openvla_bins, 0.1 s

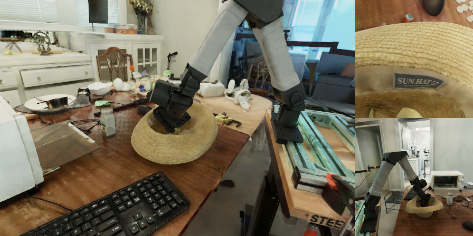R -11 46 735, -31 35 89, 70 -54 46, 46. Camera 389, 5 -91 -41

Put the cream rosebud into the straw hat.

128 128 128 128 128 127 140
